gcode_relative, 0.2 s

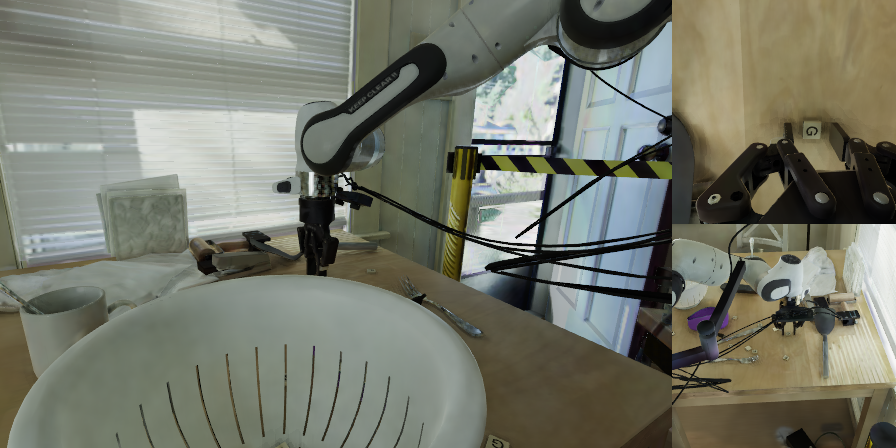R 722 -241 15, 0 2 -100, -70 71 1, 42. Camera 514 451 293, 23 -95 -23, -97 -24 1

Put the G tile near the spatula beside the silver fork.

G91 G1 X0.0 Y0.0 Z0.0 A0.0 B0.0 C-0.2 S42.4
